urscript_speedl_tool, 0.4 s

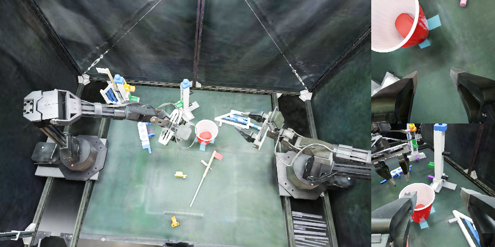R 222 755 358, -83 21 51, 52 0 85, 60. L 1 891 355, 50 86 0, -44 25 -86, 45. Camera 984, 1 91 42, 100 -1 0

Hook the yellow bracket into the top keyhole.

speedl(in_tool([0.000, 0.000, 0.000, 0.00, 0.00, 0.00]), a=5) # right
rq_move(0) # right
speedl(in_tool([0.046, 0.068, 0.006, -0.35, -0.09, 0.59]), a=5) # left
rq_move(63) # left
